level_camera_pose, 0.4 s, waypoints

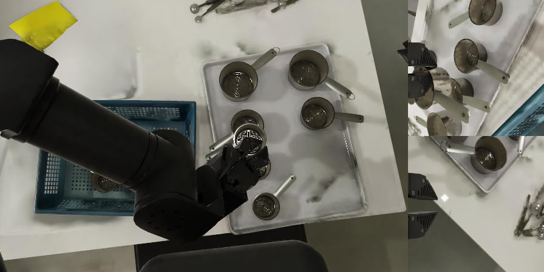R 404 751 329, -35 92 21, 62 6 78, 19. L 81 747 119, 42 80 42, -63 -7 77, 9. Camera 862, -4 98 19, 100 4 0
R601688332465592521562506578019 L520687280542580542437493577009

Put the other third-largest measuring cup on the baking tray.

R601688332465592521562506578020 L552693275560578517479495598000
